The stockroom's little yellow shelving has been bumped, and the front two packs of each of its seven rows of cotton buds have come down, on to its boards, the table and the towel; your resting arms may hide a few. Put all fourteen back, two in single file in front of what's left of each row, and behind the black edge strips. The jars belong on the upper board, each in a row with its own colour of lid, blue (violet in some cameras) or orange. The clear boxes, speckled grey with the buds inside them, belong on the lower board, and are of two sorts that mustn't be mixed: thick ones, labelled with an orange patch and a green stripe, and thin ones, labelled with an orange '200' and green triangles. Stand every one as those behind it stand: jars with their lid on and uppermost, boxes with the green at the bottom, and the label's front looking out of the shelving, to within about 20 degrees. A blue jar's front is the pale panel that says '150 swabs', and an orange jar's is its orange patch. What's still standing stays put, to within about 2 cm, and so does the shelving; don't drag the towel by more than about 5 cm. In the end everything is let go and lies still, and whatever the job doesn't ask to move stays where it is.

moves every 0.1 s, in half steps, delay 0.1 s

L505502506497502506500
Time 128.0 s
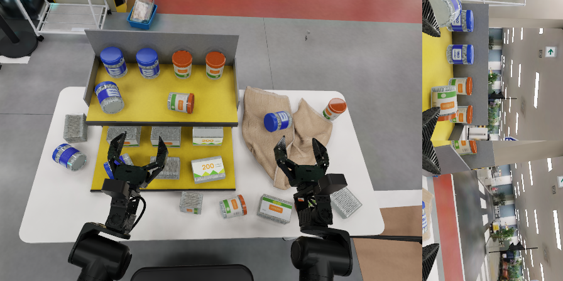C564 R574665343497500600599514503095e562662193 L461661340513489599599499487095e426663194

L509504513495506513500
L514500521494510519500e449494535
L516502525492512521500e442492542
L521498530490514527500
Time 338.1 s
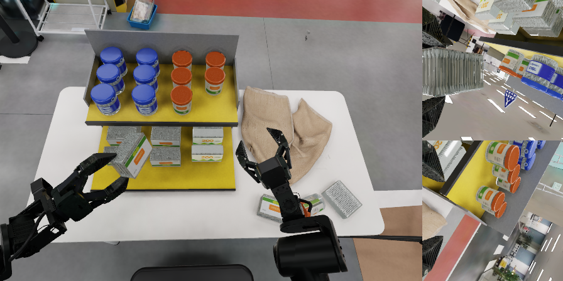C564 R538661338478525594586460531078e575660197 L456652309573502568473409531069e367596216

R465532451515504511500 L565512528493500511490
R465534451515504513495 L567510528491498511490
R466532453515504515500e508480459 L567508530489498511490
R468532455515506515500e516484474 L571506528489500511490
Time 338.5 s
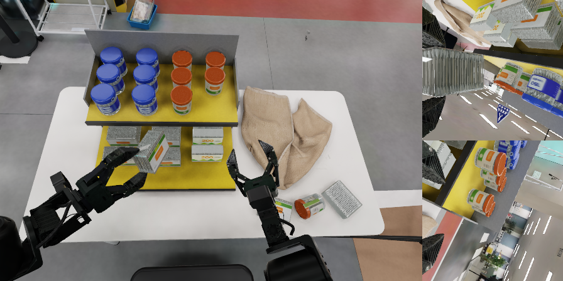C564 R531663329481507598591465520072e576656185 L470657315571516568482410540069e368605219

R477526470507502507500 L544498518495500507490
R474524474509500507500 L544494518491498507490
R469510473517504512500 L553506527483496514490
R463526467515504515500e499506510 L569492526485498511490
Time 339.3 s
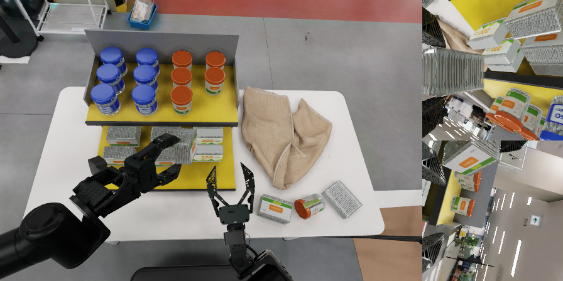C564 R519668318487481597597479508071e574658187 L491661323564544563494421561069e381630232

R462506479517504514500e484518544 L542494516477496510490
R460512482513502513500e494518549 L547482512482498506490e570546558
R465506487511500509500 L537484513486498505490e565536546
R471506487507502507500 L529494509484496503490
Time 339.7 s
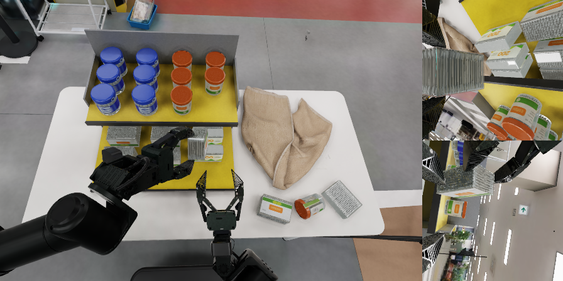C564 R513669314493470595599487503071e570661194 L499660325560556557497430572068e393638243

R475506486505502508500 L525490510488496505490
R479504490505502506500e501508532 L519492508492496505490
R487502495e515506535 L513494507
R490500499 L509496505494500503490
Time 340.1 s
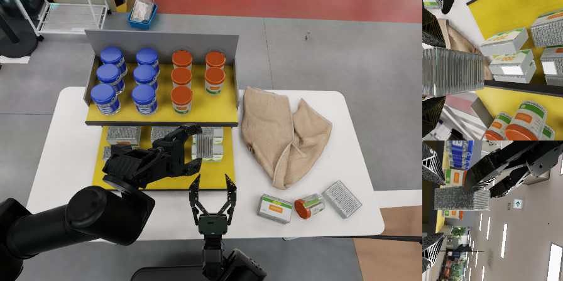C564 R510670312497466594600492500071e567662197 L504659326557562553497436577068e401640251

R496502498 L509498505492498505490
L513494507492498505490e531500527
Re516500519 L516496505492498503490e531500527
Re518500522 L511498505494498503490
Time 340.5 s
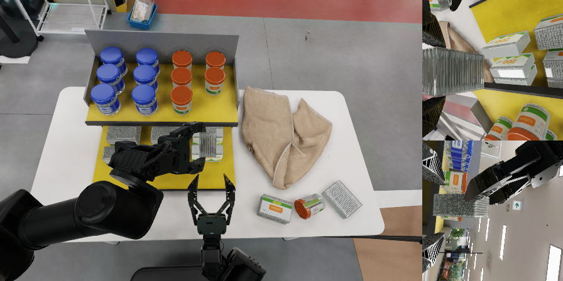C564 R509670312496466594600492501071e569662200 L507659326555567550498441581068e405639256

R496498500 L504498504
L500498504
hold
L496500504
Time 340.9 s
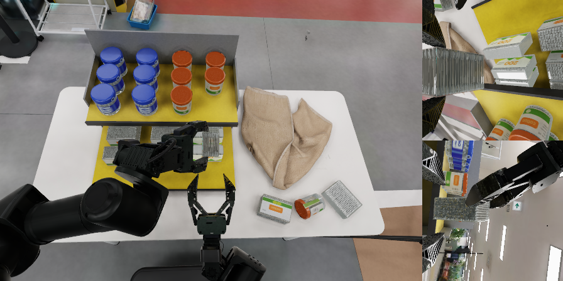C564 R509670312496466594600491501071e571662202 L508658326555568549498442582068e407639258

L496500502
hold
hold
hold
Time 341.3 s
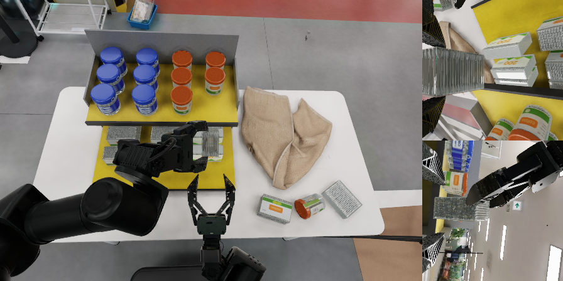C564 R509670312496466594600491501071e571663202 L508658326554568549498442582068e407639258

hold
R499508516500502502500
R501516534500506502500
R501512550498506502500
R501506554498506502500
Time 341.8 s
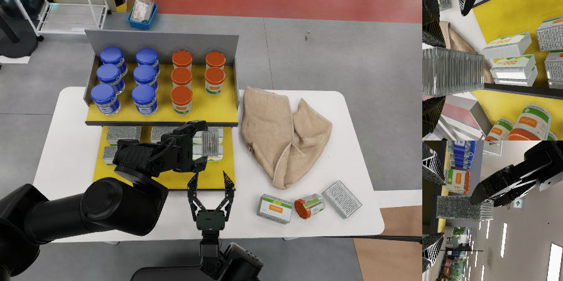C564 R509672316498466594600492499071e569663206 L507658326554568549498442582068e407639258

R499502536e500504542
R499498528e510500541
R495492529
R499492528
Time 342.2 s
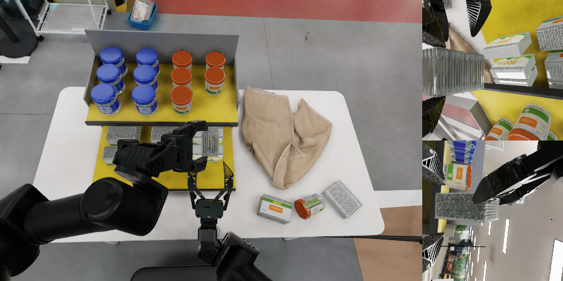C564 R509672323501467594600493497071e568664213 L507658326554568549498442582068e407639258

R500494522
R500494520
R500494518e509498527
R499494516e513496529
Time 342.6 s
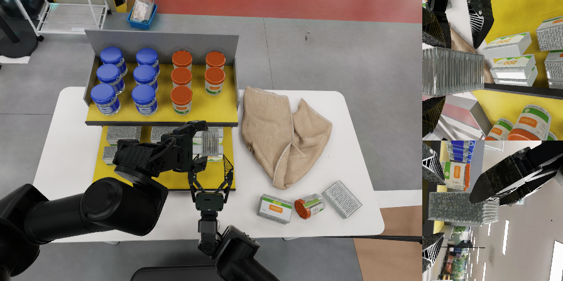C564 R509671328501467594600493497071e568664216 L507658326554568549498442582068e407639258

R497494514
R499494512
R499498508
R501500506500500500460
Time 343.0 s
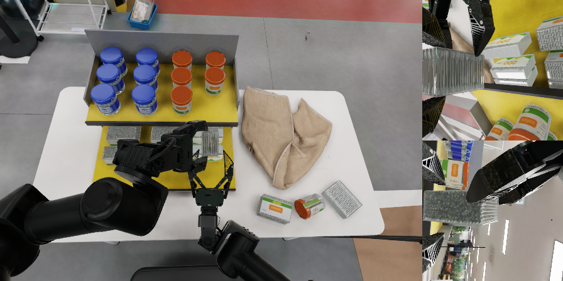C564 R509670330501467594600493497071e569664220 L507658326554568549498442582068e407639258

R500500504500500500460e508496517
R500500502500500500460e509496515
R502500504500500498460
R502500502500500500460
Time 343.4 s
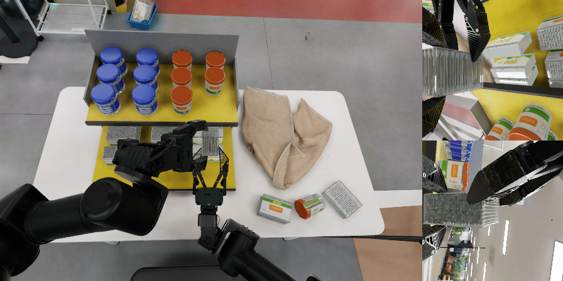C564 R508670331500467594600493497045e570663221 L507658327554568549498442581068e407639258

R502500502500500500460
hold
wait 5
L502502500500500500515
L500502500500500500515
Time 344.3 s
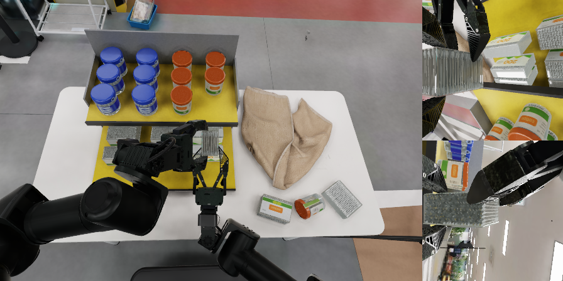C564 R509670331500467594600493497045e571663222 L507658327554568550498442581069e407639258

L500502500500500500514
R496498498 L500500500500500500507
R494498497
R496500498
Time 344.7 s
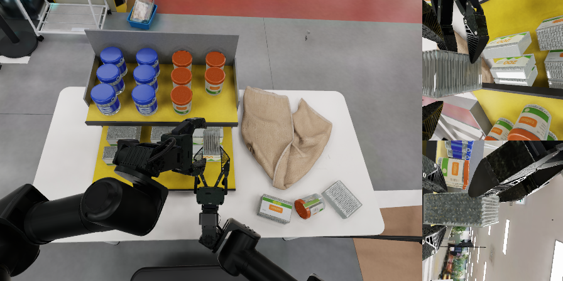C564 R509670331501467594600493497045e571663222 L507658327554568549498442582083e407638258

R496500498
hold
L489484489
L476470480
L458456480
L446454481502502502500
